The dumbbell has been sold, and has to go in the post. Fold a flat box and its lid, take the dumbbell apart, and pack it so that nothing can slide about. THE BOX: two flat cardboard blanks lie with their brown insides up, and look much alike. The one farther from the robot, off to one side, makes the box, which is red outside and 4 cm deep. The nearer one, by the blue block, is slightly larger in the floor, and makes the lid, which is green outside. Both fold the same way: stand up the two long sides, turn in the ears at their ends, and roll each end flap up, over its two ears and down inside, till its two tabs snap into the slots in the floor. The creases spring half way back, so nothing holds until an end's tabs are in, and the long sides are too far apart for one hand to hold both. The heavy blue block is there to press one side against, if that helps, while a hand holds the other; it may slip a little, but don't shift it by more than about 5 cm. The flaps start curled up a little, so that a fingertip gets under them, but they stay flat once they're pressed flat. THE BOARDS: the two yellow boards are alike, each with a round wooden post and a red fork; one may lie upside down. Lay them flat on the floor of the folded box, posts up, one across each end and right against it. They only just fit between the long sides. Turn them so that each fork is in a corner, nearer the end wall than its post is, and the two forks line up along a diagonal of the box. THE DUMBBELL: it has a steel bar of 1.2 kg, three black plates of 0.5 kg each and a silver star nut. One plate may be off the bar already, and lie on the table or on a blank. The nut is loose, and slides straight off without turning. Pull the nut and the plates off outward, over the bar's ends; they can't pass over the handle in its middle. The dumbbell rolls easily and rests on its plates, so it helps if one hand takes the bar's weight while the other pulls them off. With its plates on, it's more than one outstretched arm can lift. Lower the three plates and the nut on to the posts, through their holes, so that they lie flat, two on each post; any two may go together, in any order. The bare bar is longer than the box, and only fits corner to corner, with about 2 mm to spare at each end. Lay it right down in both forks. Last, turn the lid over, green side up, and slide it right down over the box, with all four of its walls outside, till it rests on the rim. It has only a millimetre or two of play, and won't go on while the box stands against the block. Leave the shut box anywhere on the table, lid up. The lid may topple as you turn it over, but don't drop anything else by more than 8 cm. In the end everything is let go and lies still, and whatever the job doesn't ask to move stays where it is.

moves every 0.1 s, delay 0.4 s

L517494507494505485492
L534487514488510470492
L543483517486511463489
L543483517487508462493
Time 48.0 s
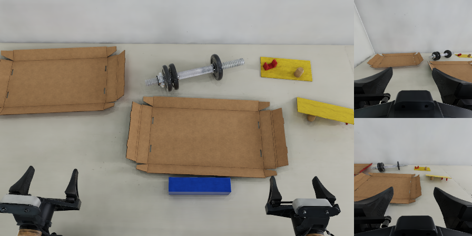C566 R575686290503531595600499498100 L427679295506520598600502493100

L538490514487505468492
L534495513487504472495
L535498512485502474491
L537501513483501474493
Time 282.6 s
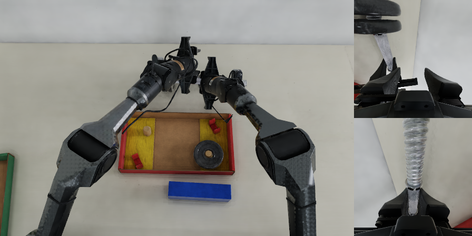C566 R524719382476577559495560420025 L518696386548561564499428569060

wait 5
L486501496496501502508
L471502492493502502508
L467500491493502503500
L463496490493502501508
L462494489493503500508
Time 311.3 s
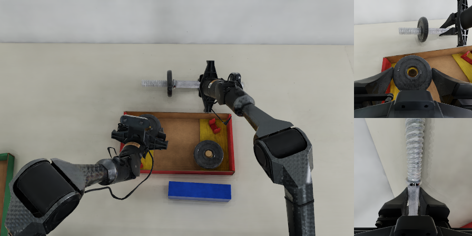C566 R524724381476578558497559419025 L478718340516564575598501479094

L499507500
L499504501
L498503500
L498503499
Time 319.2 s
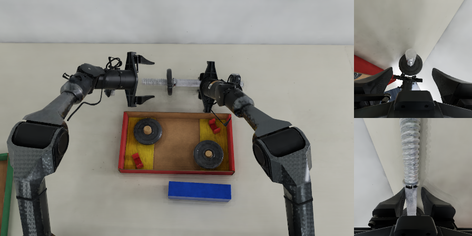C566 R524725382475577559495560420037 L482709376571561536501449586099

R490498501497496506500 L507508505499496504500
R492502500497497505500 L505507505500497504500
R494505500496497505500 L504507505500497504500
R494505500496497504500 L505508505500497504500
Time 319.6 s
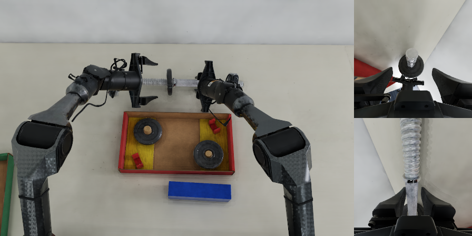C566 R520724382469575559494560420037 L486711377569562537501448586099

R496504500497498503500 L503506504500497503500
R499504500498499502500 L502505503500497502500
R501504500 L502504504500497502500
R501505500 L503505504500497503500
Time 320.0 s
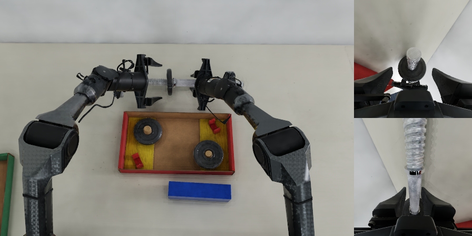C566 R517722383463574557493559419037 L488713377566565538501449586099

R502505500 L504506504500497503500
R502506499 L503504504500498503500
R502504499498499500463 L501502503
R500502500499499500463 L498501503
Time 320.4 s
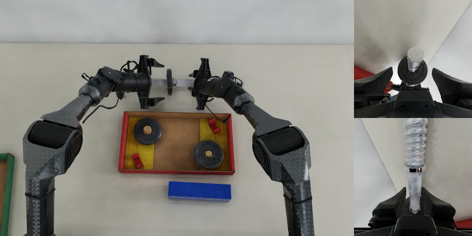C566 R516722383461573556493558419037 L490715378563567539500449586099

R500500500499500500477 L497500503
R500500500499500500476 L497500503
R500500500499500501476 L497499502
L498500502
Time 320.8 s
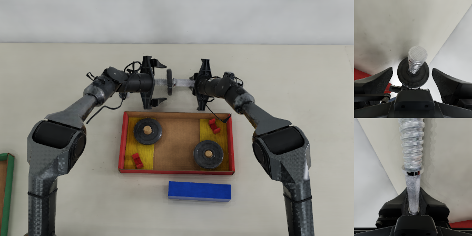C566 R516723383460574555493557418024 L492717378562568540500450587099

L498500501
hold
hold
hold
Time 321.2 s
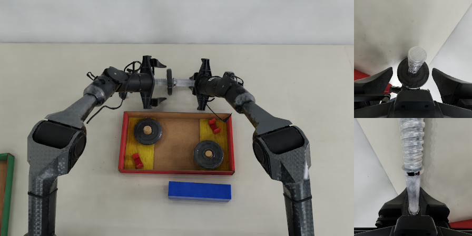C566 R516723383460574554493556418024 L491717378561568540500449586099

L504503503
L507506505
L507506505
L509506503
L510505502
L510504503
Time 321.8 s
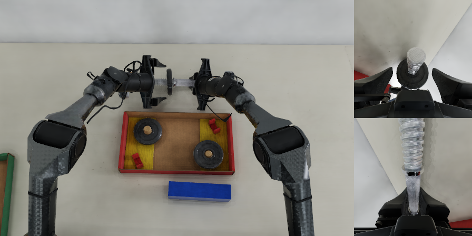C566 R516723383460574554493556418024 L491717379561568541499449586099

L508503502
L508503501
L508502500
L510502500
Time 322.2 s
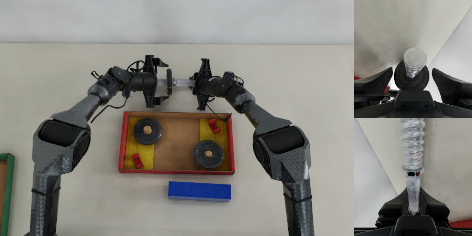C566 R516723383460574554493556418024 L494719381561568541499449586099

L509501500
L506501500
L504501500
L502501500501500499460
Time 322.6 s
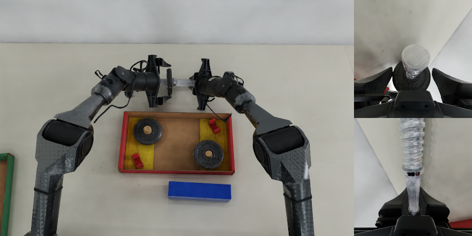C566 R516723383460574554493556418024 L496719381560569541499449586099

L502501500501500499460
L501500501501499500460
L501500502501499500460
L501500502501499500460
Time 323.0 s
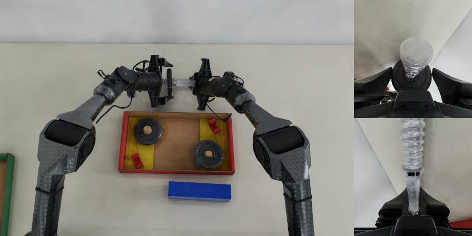C566 R516723383460574554493556418024 L497720381561569540500450586096

hold
hold
hold
hold
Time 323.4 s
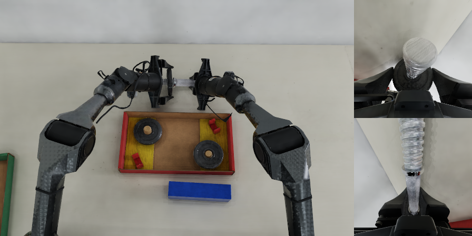C566 R516723383460574554493556418024 L497720381561568540500450586094

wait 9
R499492501501500499490 L501497501
R499486502502501498490 L500495501
R499482503 L500493501
R498479503 L500492502
R498476503503500497490 L500491502
R498474503504499495490 L500489501
R498474504505499496490 L499489501
R498471505505498495490 L499488501
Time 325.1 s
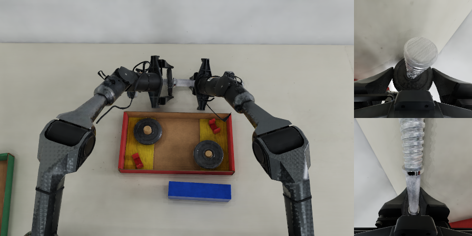C566 R516723382462575553493555417025 L497720381561569540500450586094

R497468505506497494490 L499487501
R497467505507497494490 L499486501
R496465506508496495490 L498485502
R495465507508495496490 L498486502
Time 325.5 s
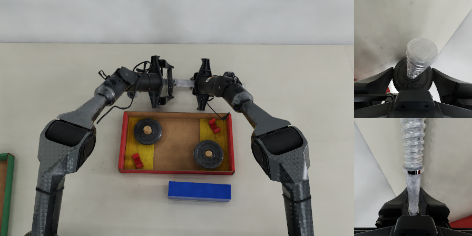C566 R517723382465578552492553415024 L498720381560569540500449586094

R494466508509495497490 L497485503
R494466508509495497490 L497485503
R494465509510494498490 L497486504
R493465509510494498490 L498486503
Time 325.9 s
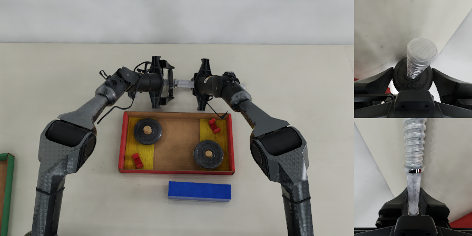C566 R518723381469581550493551414024 L498720380560569540501449586094

R493465509510494498490 L499487502
R493467509509496499490 L499487503
R495470510509497500490 L498488505503500498490
R495472511508499502490 L498489507504499498490
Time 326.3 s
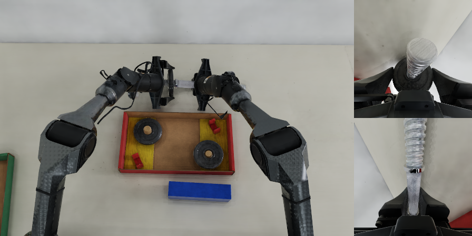C566 R518723381470581550493550414024 L498720380560570540501450587094

R494476510507501503490 L497490508504499499490
R495480509506501503490 L497493507503498499490
R495485507504502503490 L498498506
R496490505503502503490 L498501504
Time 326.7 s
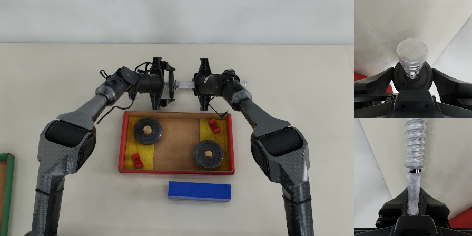C566 R519722380471582549501552414024 L499719378561570537502452588094

R497492503502501502490 L499503502
R497494502 L499504501
R498495501 L500505500
R498496501 L500504499
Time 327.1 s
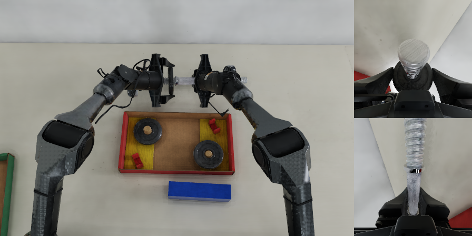C566 R518718382470580552501555416024 L498716380562568540500449586094

R498497501 L500504499
R498498501 L500505499
R499498501 L501504498
R499498501 L501504498
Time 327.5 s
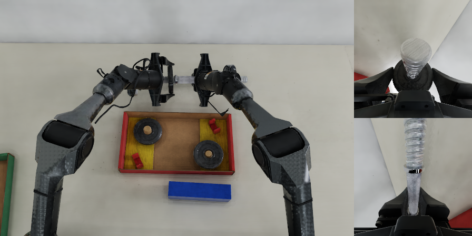C566 R518718382470580553500555417024 L498715381562567541499449586094

L501503498
L501503498
L502502497
L502502497
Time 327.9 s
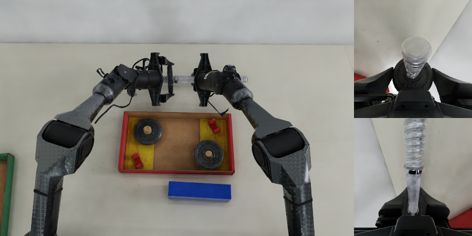C566 R518717383470579553500556417024 L498716381561567541499449586094

L502501497
L502501497
L499500498
L496498499
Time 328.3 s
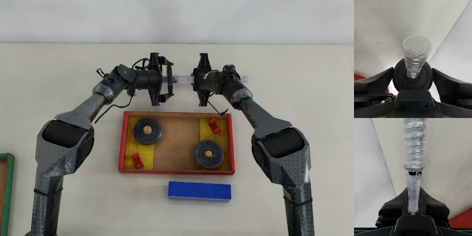C566 R518717383470579553500556417024 L498716381561567542498449586094

L490498499
L483498499
L478498499
R503501501 L474499499
R504501501 L473500499
R506502501 L474499500
R506502501 L479498500
R505502501 L487497499499500500490
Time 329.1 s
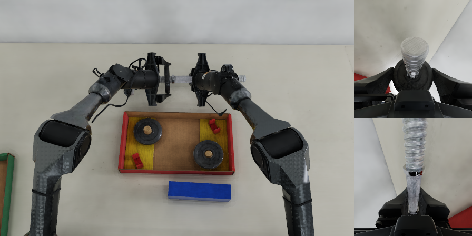C566 R516717382469579553501556417024 L495716381562567540500449586094

R504502501 L491496498
R503502500 L492495496
R501502499 L492495495
R500502499 L491495495
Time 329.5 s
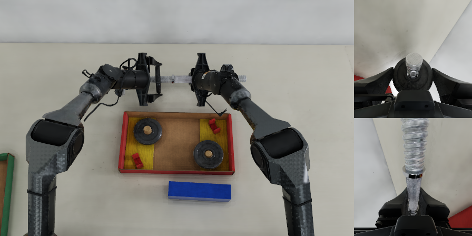C566 R516717382469579553500556417024 L487717382561568541499449586094

R500502499 L492495495
R500502499 L494495495
R501502500 L497495495
L500494495
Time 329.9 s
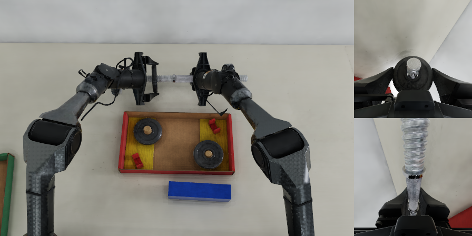C566 R517716383469579553500556417024 L485717382560568542499449586094

L501494495
L500493496
L501494497
L502495497
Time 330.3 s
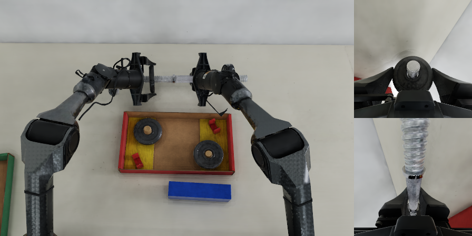C566 R517717382469579553500556417024 L483717382560569541499449586094

L503495497
L503496498
L503497498
L502498499
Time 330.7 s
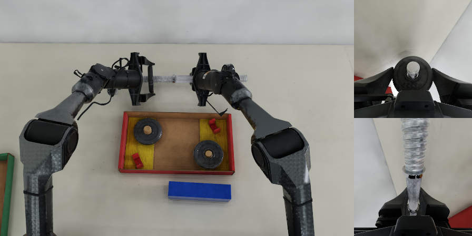C566 R516716382469579553500556417024 L482717382560569541499449586094

hold
hold
hold
hold
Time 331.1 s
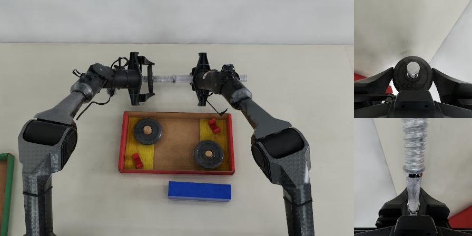C566 R516716382469579553500556417024 L482716381561568541499449586094

L492500500
L484500500
L478499499
L472500499
L472501500
L476501499
L481501499500500501490
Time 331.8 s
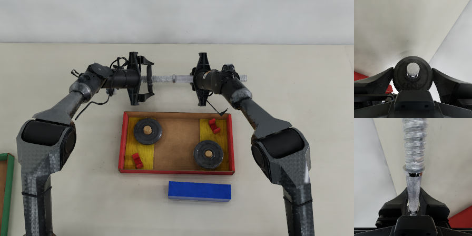C566 R517716382469579553500556417024 L480715381561568540499449586094

R498501499 L489502499
R497501498 L491502499
R497501499 L491503499
R497501499 L491504498
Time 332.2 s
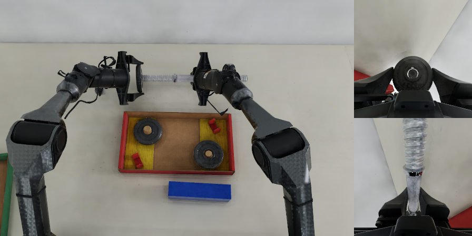C566 R517716383469579554499556417024 L472714381561568541499449586094

R498501499 L491504498
R498500499 L488504499
R498500499 L489504499
L493504499
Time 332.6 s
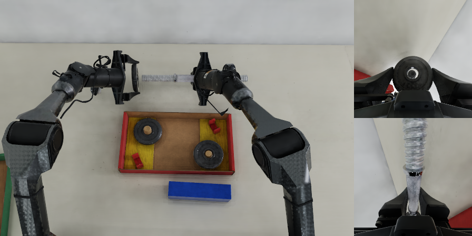C566 R517716383469579553499556417024 L469714381561568541499449586094

L496504499
L498504499
L499504498
L499504499
